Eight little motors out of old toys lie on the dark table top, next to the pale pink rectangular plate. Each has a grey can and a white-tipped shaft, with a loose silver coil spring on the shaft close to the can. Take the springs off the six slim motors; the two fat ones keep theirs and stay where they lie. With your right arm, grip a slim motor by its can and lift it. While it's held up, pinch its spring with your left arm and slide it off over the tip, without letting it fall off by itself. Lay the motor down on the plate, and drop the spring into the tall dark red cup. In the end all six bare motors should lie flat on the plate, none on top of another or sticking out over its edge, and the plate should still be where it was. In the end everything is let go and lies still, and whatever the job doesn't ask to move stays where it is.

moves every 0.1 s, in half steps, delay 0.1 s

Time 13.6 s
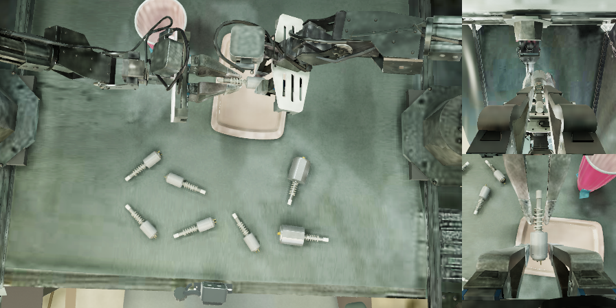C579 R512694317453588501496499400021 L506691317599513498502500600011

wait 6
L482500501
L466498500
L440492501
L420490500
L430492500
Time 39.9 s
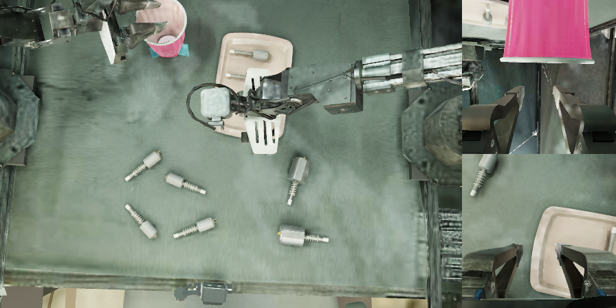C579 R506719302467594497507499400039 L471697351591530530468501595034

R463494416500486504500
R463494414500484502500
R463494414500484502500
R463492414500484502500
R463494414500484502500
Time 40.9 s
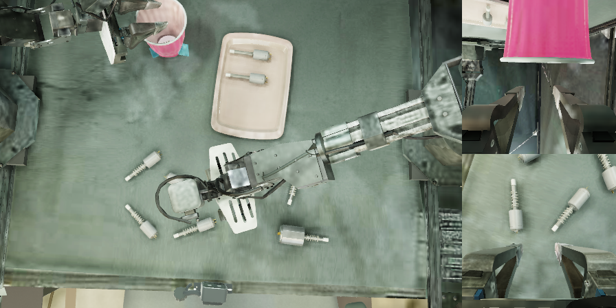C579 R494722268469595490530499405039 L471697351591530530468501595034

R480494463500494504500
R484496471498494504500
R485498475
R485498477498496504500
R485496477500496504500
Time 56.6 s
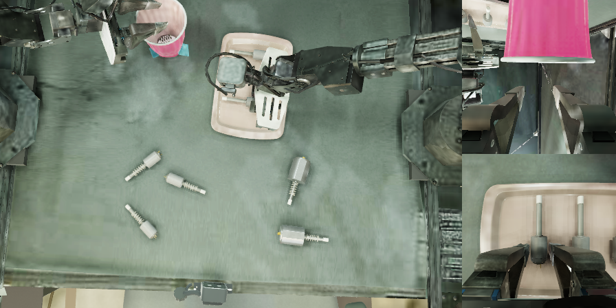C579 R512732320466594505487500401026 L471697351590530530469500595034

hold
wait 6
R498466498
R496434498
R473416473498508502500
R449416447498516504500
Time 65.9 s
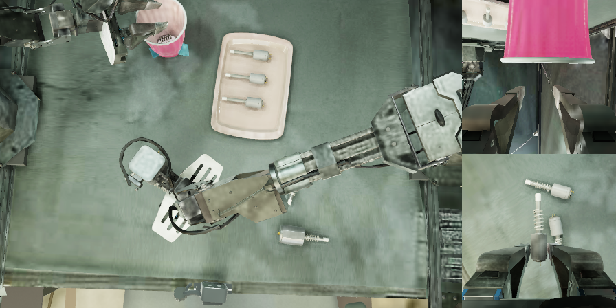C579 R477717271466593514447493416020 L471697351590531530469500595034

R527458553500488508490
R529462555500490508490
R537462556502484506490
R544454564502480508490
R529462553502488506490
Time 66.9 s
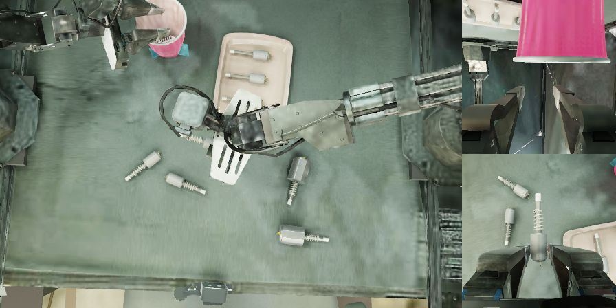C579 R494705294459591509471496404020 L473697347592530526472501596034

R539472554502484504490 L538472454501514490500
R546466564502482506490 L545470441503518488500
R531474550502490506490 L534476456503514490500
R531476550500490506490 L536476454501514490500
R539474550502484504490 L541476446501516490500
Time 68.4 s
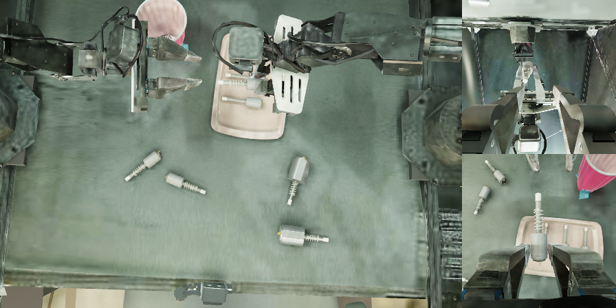C579 R511694316453588502496500400020 L489690322599516501498501600034

R500500504 L513492479502506496500
L513492479502506494500
L511492483502504494500
L509492489
L508490494
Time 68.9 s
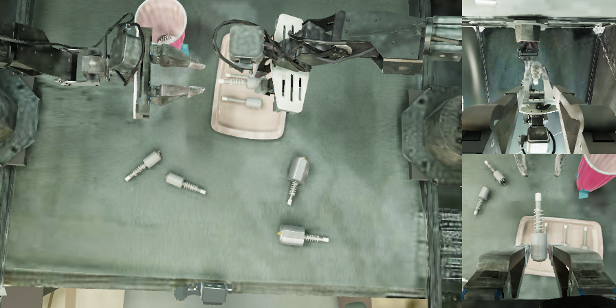C579 R511694317453588502496500400020 L490690318599515499501501600034

L508490494
L506490496
L506492494
L504492496
L502496496
hold
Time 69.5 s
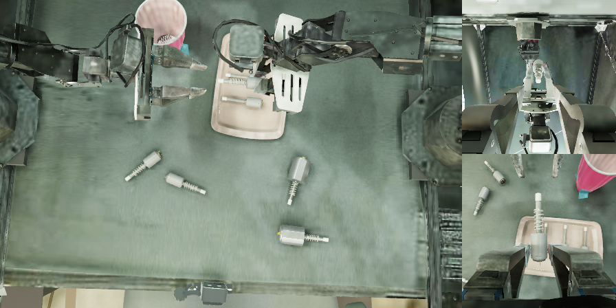C579 R511694317453588502496500400020 L491689318599514498502501600034

hold
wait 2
L524502501
L542506500
L538512498
L536510496
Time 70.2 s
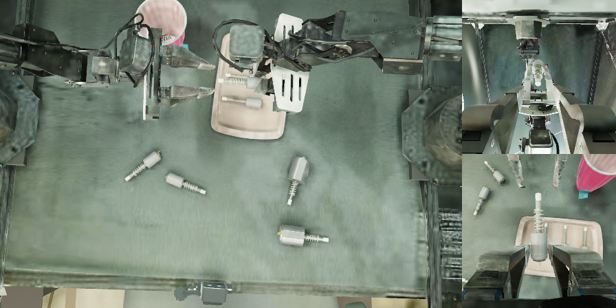C579 R511693317453588502496500400020 L495689318599513498502500600034

L532508500
L530510498
L524508501
L518508499
L516506497
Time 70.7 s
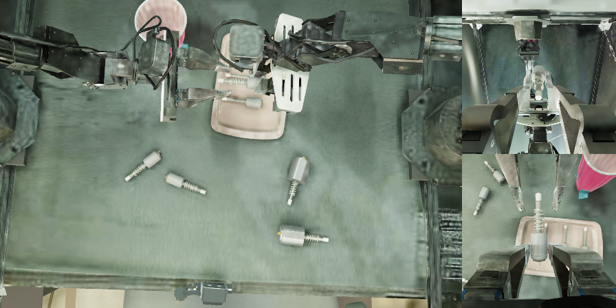C579 R511693317453588502496500400020 L502691317599513498502500600034

L516506499
L518506499
L518506499
L512506499
L506504500
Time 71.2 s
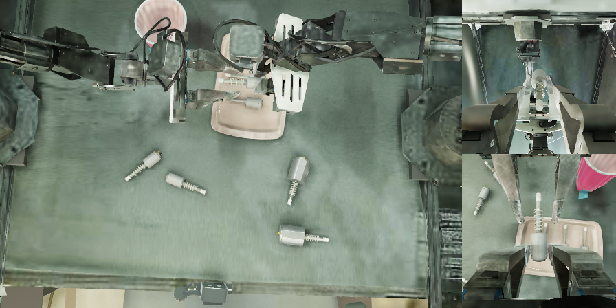C579 R511693317453588502496500400020 L505692317599513498502500600034

hold
L500502498500502502473
L500504498500502502473
L500502500498500502484
hold
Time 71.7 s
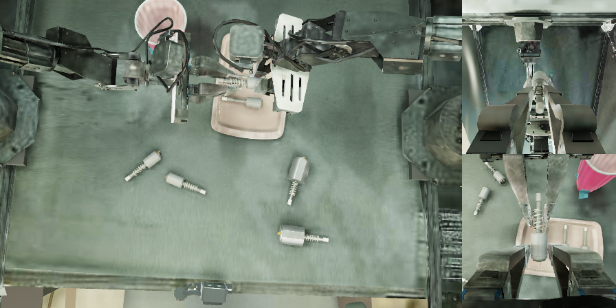C579 R511693317453588502496500400020 L506692317599513498502500600011

hold
hold
hold
hold
hold
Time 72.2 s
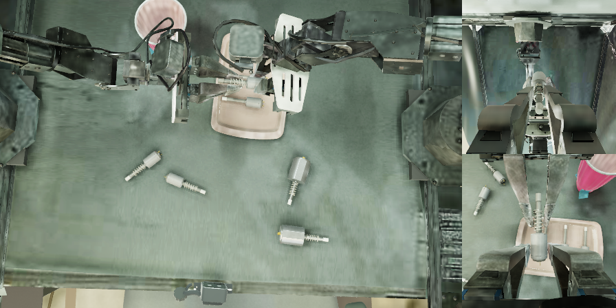C579 R511694317453588502496500400020 L506692317599514498502501600011

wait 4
L478496499
L456494500
L432490504
L420488506
L414488509
R504514500500500498490 L424496530500492502491
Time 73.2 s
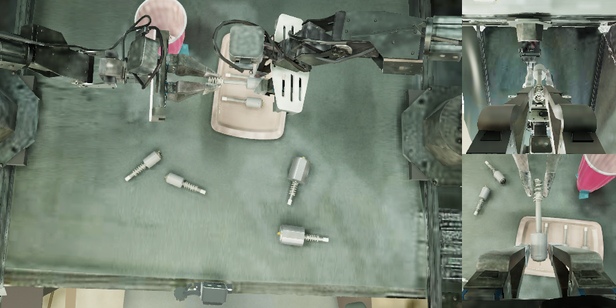C579 R511694317453588502496500400020 L495690317599514497503501600011

R510528497500502494490 L433508552500484506491
R512536493500504492490 L440518569499480510491
R510530491498504494490 L457516554498484508491
R513546485498504492490 L463518558498482508491
R519564481499504488490 L463524564499480510491
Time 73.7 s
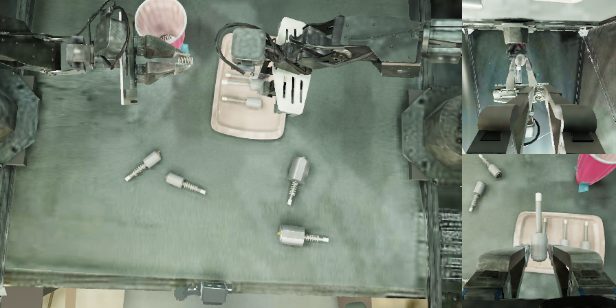C579 R513698317455589503493500400021 L483690327598517506493500600011

R525578477499506484490 L458528578497476514491
R519560479499502488490 L467522560497482510491
R517566481499502490490 L469522556497484510491
R515576483499504490490 L469524556499484510491
R517582481497504490490 L467524562499482510491
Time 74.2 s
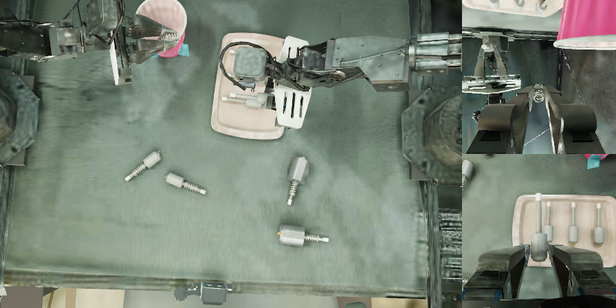C579 R517710314462592504488500401021 L477693340595524519481501598011

R513558485500500492490 L476520541498486508491
R509550489 L480518533498488506491
R506548492 L482516529496490506491
R507550490 L480516533498490506491
R505544490498500496490 L482514531498490506491
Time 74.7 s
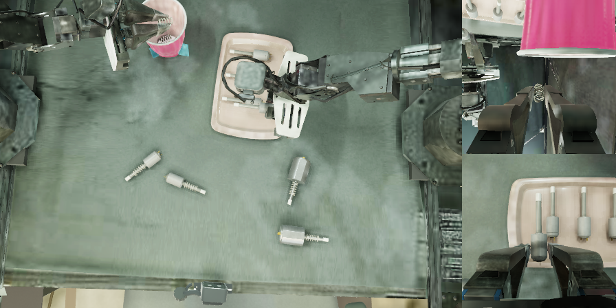C579 R519721313464593505487500401021 L473695348592528526472500596011

R506536492 L485510523498492504491
R506530492 L491508515
R506528492 L492506508
R506528492 L494506506
R506526492 L494506506
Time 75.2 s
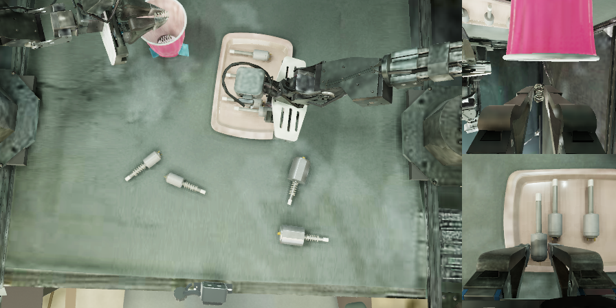C579 R519727313465593505487500401020 L471696351591530529469500595011

R506526492 L496506506
R506522492 L496506504
R506518492 L496506504
R508514492 L496506502
R506512492 L498506500500500500525
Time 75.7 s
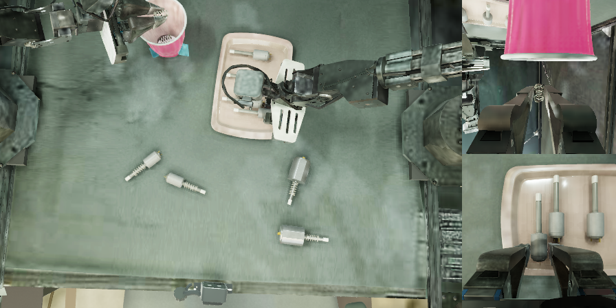C579 R519729313465593505486500401020 L471696351591530530469500595011

R506510492 L498504500500500500525
R506508492 L498504500500500500519
R506508494 L498504500
R504506496
hold
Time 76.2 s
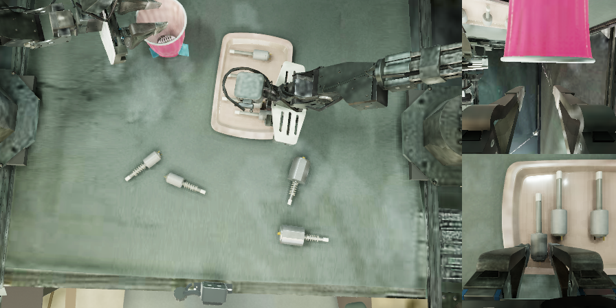C579 R519730312466594504487500401020 L471697351590530530468500595034

hold
hold
hold
R500500500500500500514
R500498500500500500510
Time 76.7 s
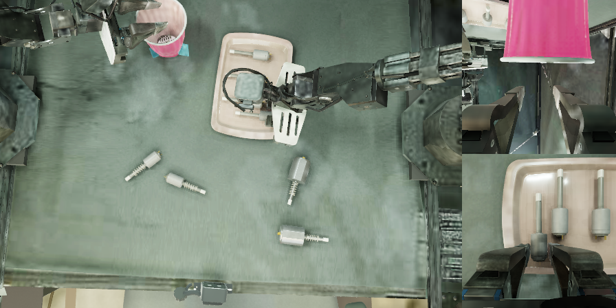C579 R520731312466594504487500401022 L471697351590530530468500595034

R500500500500500500506
hold
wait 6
R500470500
R498438500
R463420490500486502500
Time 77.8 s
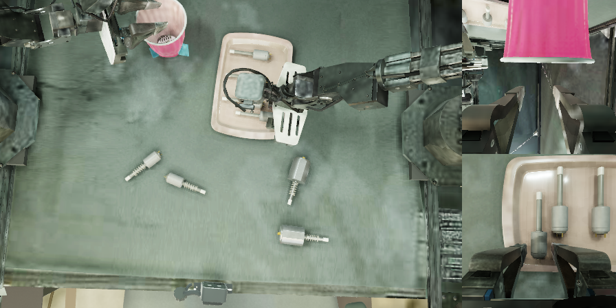C579 R521730312468595504487500401030 L471697351590530530468500595034

R427414478500476504500
R412442471500470504511
R412472467500468502511
R418488470500472504507
R416492472500472504500
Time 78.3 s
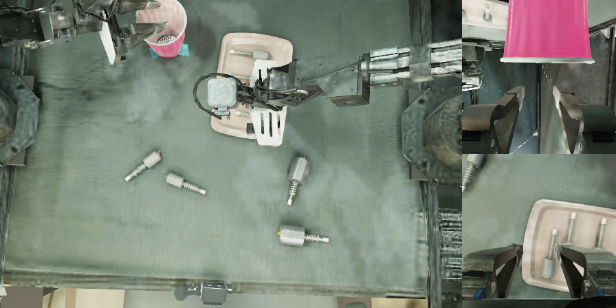C579 R507719307467594498505500400039 L471697351590530530468500595034

R414492473500470504500
R418490474498472502500
R416490472498472502500
R414488471498472504500
R418488470500472504500
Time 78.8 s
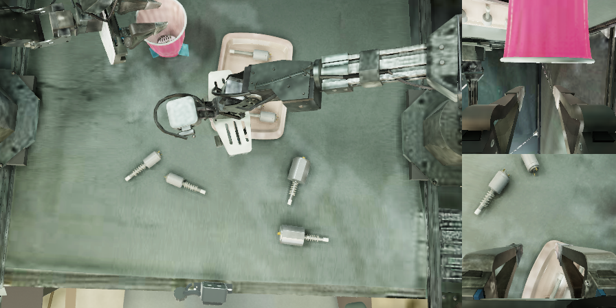C579 R491721301469595491527499404040 L471697351590530530468500595034

R418486470498472504500
R416486470498470504500
R418486472498472504500
R428492474500474504500
R439494479500478506500
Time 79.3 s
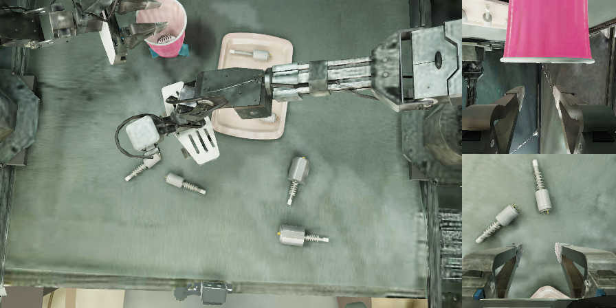C579 R476723295472595484546499411040 L471697351590530530468500595034

R447494483498480506500
R453490485498484506500
R467486490498488504500
R473484491498490506500
R476488493498492506500
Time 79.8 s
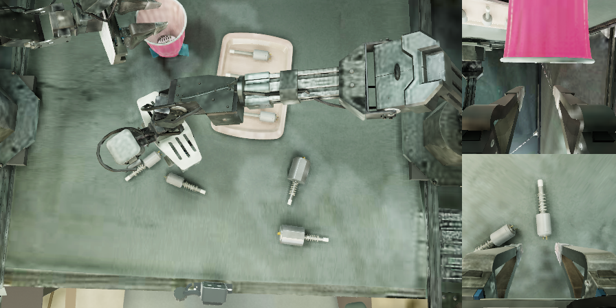C579 R468726292474595480557498418040 L471697351590530530468500595034

R476488493498492506500
R478486493498492506500
R478486493500492506500
R478484493500492506500
R480484495500492506500
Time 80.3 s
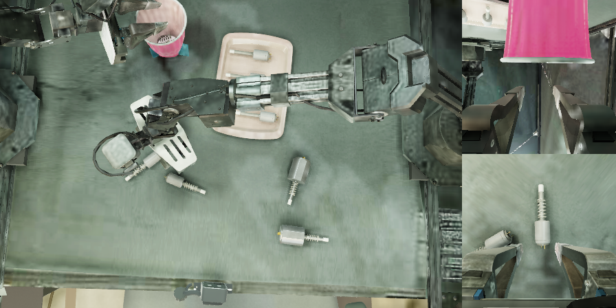C579 R465729291475594479561498421040 L471697351590530530468500595034

R484480497498494506500
R486474497498498506500
R488474499
R488472499
R488474501
R488474501
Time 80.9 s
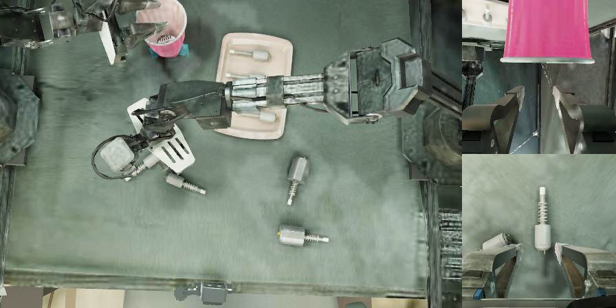C579 R464730291475594478563498422040 L471697351590530530468500595034

R490478503
R494482502
R496486500
R496488504
R498488502
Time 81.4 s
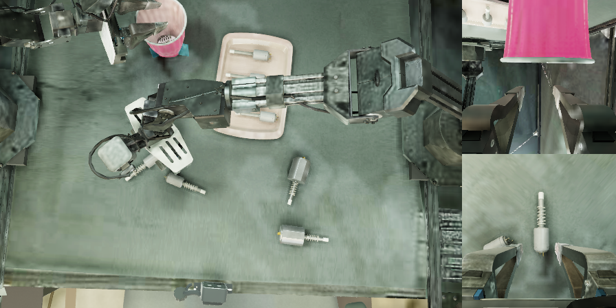C579 R463728290474594478563498422040 L471697351590530530468500595034

R498488502
R498488502
R498492500
R498496500
hold
hold
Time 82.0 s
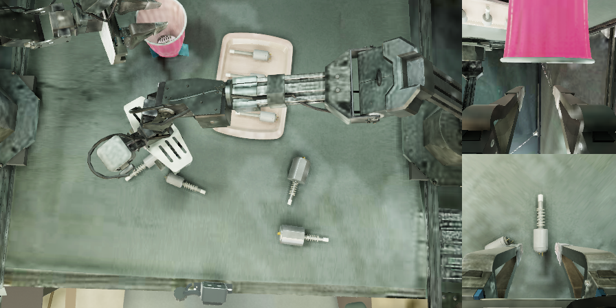C579 R463727290473594478563499422040 L471697351590530530468500595034

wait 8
R496520496
R492544494
R492556494
R498570492
R502554492
R506542492
R508532494
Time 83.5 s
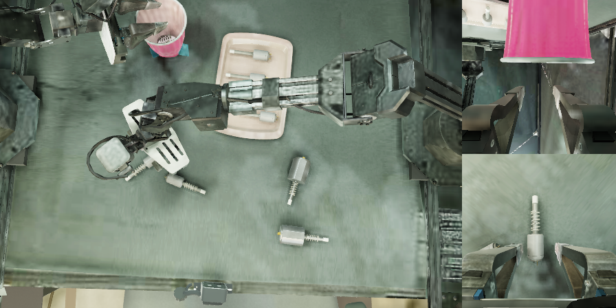C579 R460732290471593478562501422040 L471697351590530530468500595034

R508530494
R510530491500498494500
R510530493500498494500
R506520494500498496470
R506514494500498498470
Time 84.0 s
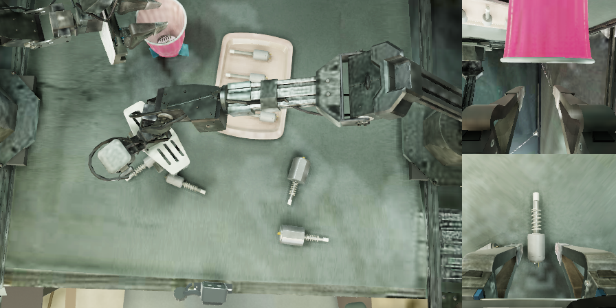C579 R461734290472593478563500422034 L471697351590530530468500595034

R504510498502498498481
R504510500502500498490
R504510502502500498490
R504510500500500498490
R508480502
R508448504
R508442504500502498490
R517422515500512504490
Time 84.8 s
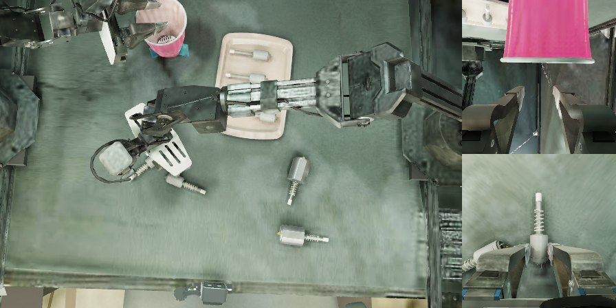C579 R463734289476594477564498423021 L471697351590530530468500595034

R525404523501518510490
R540402530501522510490
R529426526500516508490
R540440536498520508490
R552446541498524508490
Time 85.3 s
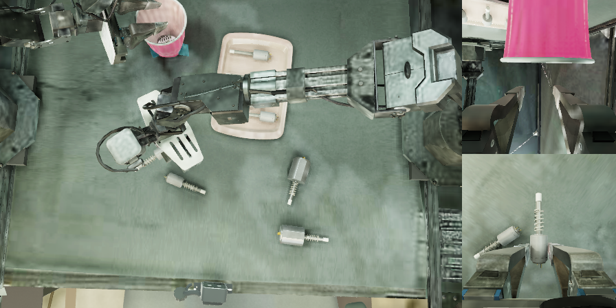C579 R469721292472594480556499417021 L471697351590530530468500595034

R561440549499530510490
R546452540498524508490
R548454537498522508490 L511494487500504498500
R556454539498524508490 L519490475500508496500
R565448547498530508490 L526486463500512494500
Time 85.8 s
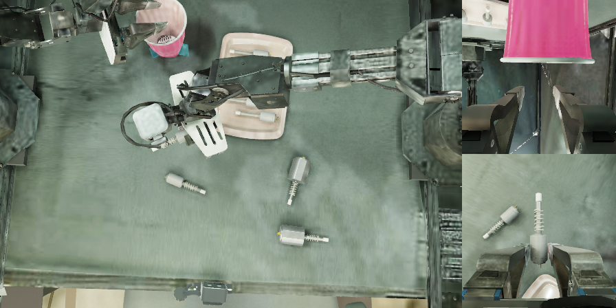C579 R480714298465592484541500409021 L471697351591530529469500595034

R550458539500524506490 L524486467500510494500
R550460539500524506490 L530480462502512492500
R558462539500524506490 L536478454502514492500
R567456544498528508490 L541474444501518490500
R552466539498522506490 L534476456502514492500
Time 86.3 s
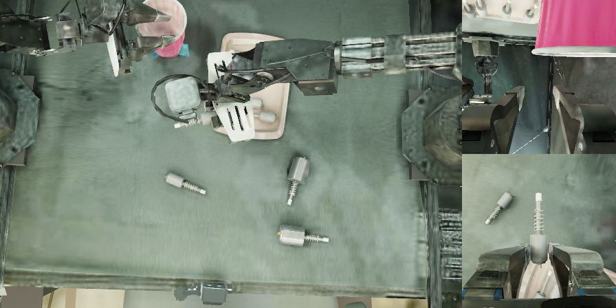C579 R492705305459591490524500403021 L476694342594527521477502597034

R552468539500524506490 L536476454504514492500
R560466539500526504490 L539478448503516490500
R564462541498528506490 L543478436503520490500
R546476534498520504490 L532482454502514492500
R538482530500516502490 L528484458502512492500
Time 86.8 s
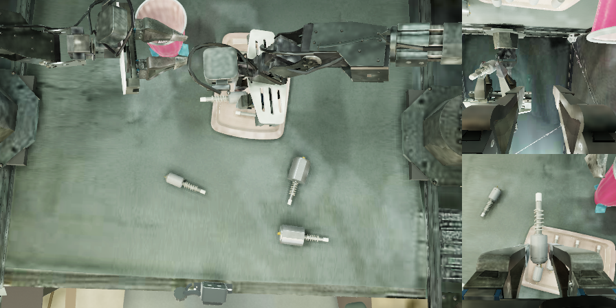C579 R504697312454589497507500400021 L483691331597521510489502599034

R533486524500514500490 L528486460502512492500
R533486522500514502490 L528488456502512492500
R529490522500514502490 L526490461502512492500
R521496519500510500490 L519490473502508494500
R513500515500506500490 L515492479502506496500
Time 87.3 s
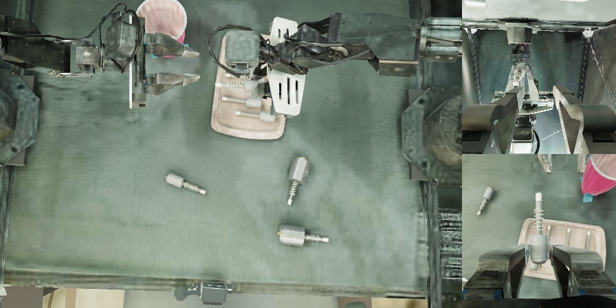C579 R510693315453588500499500400021 L488690323598517503497502600034

R509504512 L513494479502506496500
R506504508 L513494477502506496500
R504504508 L513494477502506494500
R504504508 L513494479502506496500
R504506508 L511494479502506496500
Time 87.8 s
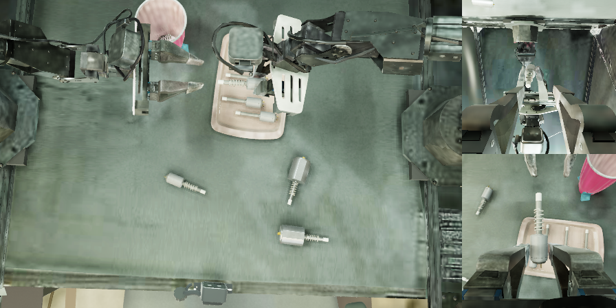C579 R511693316452588501498500400021 L490690320599516500500501600034

R504504508 L511494483502504496500
R500500504 L507494490
L506494494
L506492496
L504492496
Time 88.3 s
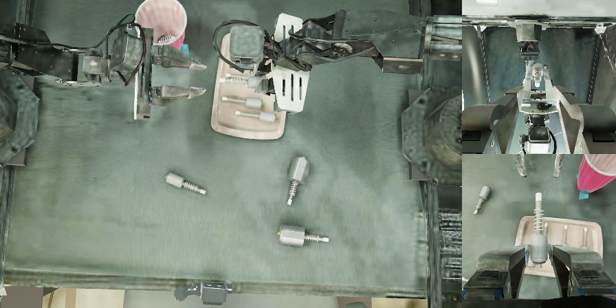C579 R511694317453588501497500400021 L491690318599515498502501600034

L504492496
L502494496
L502496498
L502496498
hold
hold
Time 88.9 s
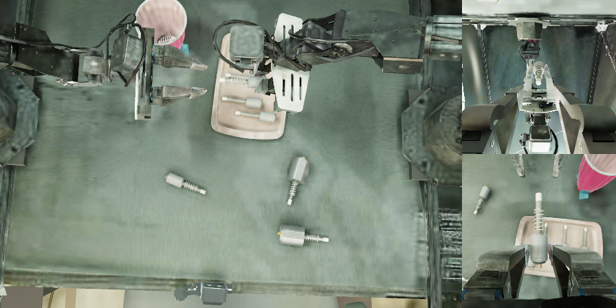C579 R511694317453588501497500400021 L491689318599514498502501600034

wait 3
L524502499
L544504498
L540508496
L536510498
L532510500
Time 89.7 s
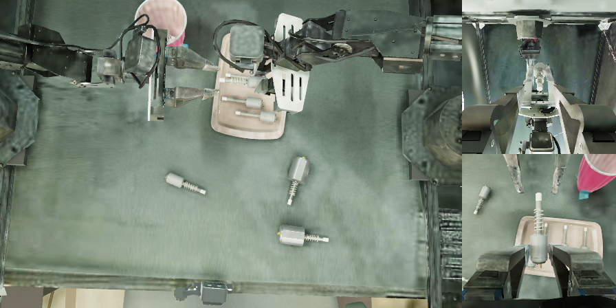C579 R511694317453588501497500400021 L497689317599513498502501600034

L532508500
L526508501
L518506501
L516506499
L516504499
